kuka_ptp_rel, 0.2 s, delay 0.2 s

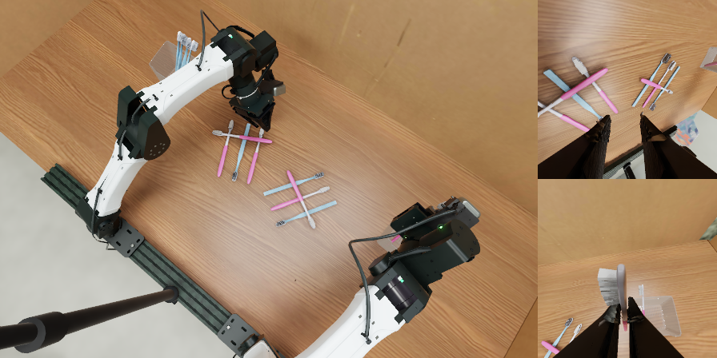R joints -13 92 81 -27 -8 0, 459 -341 277, 79 -5 -60, -13 -99 -8, 4. L joints -10 142 138 -88 31 -9, 447 84 133, -12 -49 -86, 3 -87 49, 35. Camera 170 -147 946, 21 15 -97, 62 -79 1

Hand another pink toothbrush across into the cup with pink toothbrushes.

R: PTP_REL {A1 -1.39, A2 1.89, A3 -2.71, A4 3.42, A5 -0.65, A6 -2.57}
R: GRIP(0.0)
L: PTP_REL {A1 -0.40, A2 0.15, A3 -0.26, A4 -0.01, A5 -2.63, A6 4.43}
L: GRIP(35.0)
